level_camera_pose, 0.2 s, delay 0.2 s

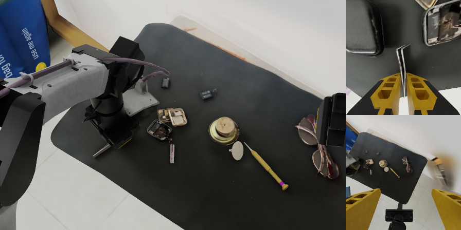R 263 510 262, 8 88 46, 99 -1 -14, 94. L -118 805 392, 0 100 -2, 66 -2 -75, 8. Camera 819, 0 88 48, 100 0 0
R566627316508588546599499486094 L471701348500600498566498425008

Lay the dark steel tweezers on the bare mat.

R566627316508588547599499486094 L470702348499600498567499425007
